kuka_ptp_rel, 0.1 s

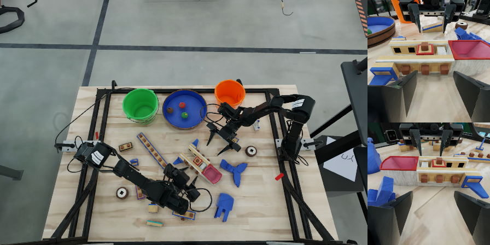R joints -30 106 36 6 -62 -62, 27 -121 46, -64 64 -42, 70 72 3, 62. L joints -28 128 74 -4 -60 -54, -85 -12 41, 64 -64 -43, -71 -70 -2, 52. Camera -297 9 1021, 43 1 -90, -1 -100 -2

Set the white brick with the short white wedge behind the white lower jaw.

R: GRIP(62.5)
L: PTP_REL {A1 -0.18, A2 -0.14, A3 0.00, A4 -0.44, A5 -0.09, A6 -0.35}
L: GRIP(51.9)
